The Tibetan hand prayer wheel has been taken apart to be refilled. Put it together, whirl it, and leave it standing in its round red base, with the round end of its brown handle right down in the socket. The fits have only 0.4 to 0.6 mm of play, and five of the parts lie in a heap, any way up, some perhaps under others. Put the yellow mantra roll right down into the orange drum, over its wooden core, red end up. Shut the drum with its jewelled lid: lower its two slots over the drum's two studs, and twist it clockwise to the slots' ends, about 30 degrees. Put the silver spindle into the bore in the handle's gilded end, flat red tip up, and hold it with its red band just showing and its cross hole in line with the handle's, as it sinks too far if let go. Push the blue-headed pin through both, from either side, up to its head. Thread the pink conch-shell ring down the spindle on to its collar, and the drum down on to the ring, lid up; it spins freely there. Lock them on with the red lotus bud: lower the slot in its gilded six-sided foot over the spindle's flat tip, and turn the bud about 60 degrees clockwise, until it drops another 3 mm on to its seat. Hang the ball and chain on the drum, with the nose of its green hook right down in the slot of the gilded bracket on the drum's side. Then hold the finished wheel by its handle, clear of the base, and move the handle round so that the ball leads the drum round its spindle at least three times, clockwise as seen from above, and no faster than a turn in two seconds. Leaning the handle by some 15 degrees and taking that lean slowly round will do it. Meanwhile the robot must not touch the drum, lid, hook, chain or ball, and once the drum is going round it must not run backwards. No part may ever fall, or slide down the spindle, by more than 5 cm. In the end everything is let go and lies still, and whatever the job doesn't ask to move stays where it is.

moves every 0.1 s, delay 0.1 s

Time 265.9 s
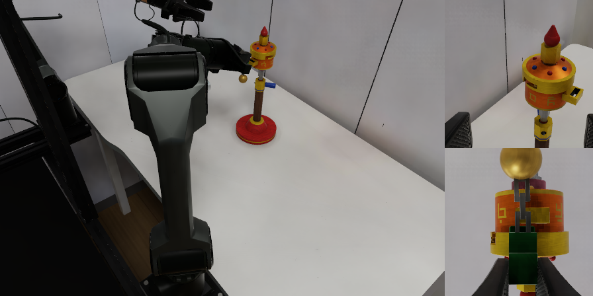C543 R517602441569539561435498576014 L495588470594521474473500404059

R507496508
R506498505
R508498504
R508499505
R508499506
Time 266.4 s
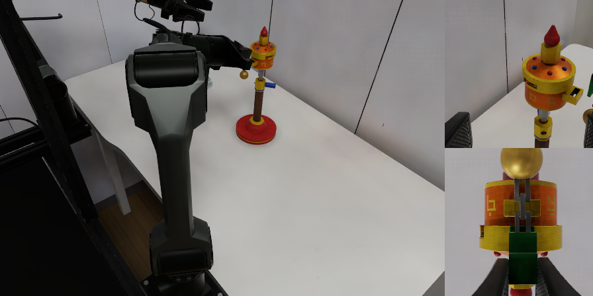C543 R518601443570537561435499576014 L495588470594521474473500404059

R507499506
R504498504
R503498502
R502498501
R501498501
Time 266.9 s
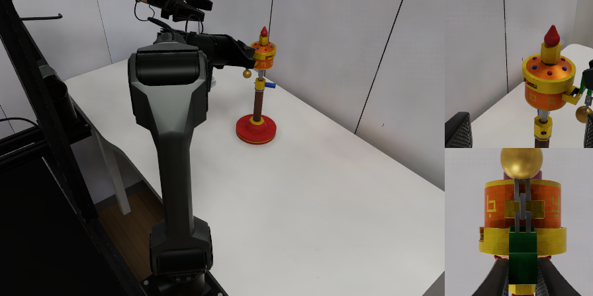C543 R520601445570537561435499576014 L495588470594521474473500404059

R501498501
R501498501
R501498501
R501498501
hold
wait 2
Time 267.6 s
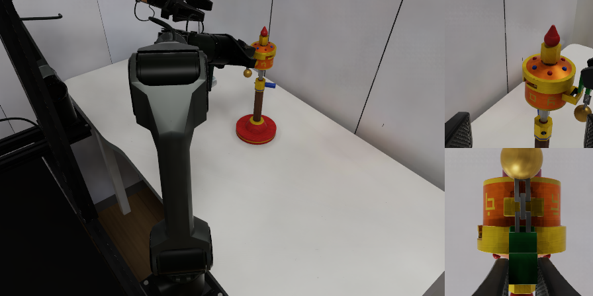C543 R520601445570537561434499576014 L495588470594521474473500404059

hold
R502500502
R503501504
R503501504
R501502503
R500502501
R500502501
R500502500
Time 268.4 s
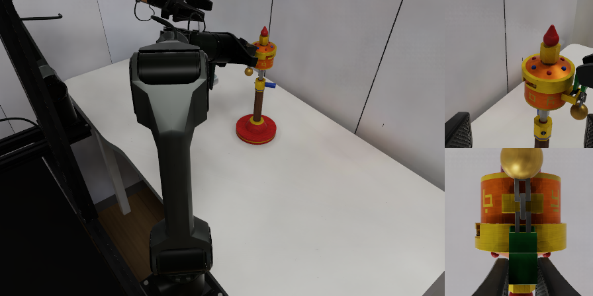C543 R521601446570537561434499576014 L495588470594521474473500404059

R500502500
R500502500
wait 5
R500502500
R500503500
R500503500
R500504500
R500504499
R500505499
R500506499
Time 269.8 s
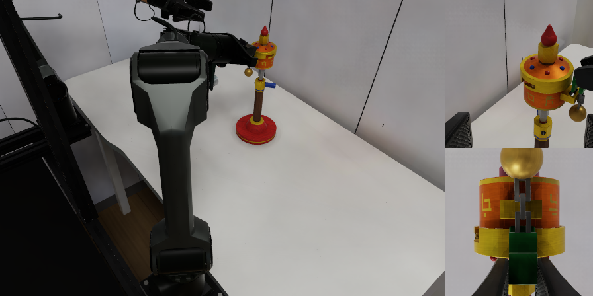C543 R521601446570536562434499575014 L495588470594521474473500404059

R500506499
R500506499
R500506499
R500506499
R500506498
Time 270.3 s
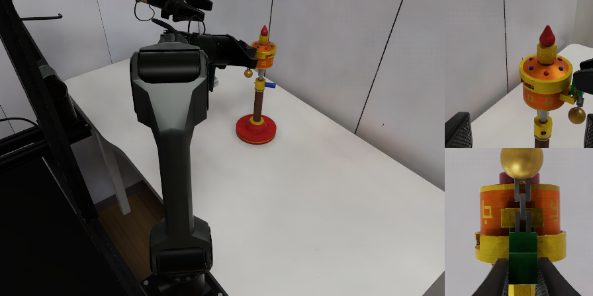C543 R521602447570536562434499575014 L495588470594521474473500404059

R501506498
R500506498
R500506499
R500507499
R500506499
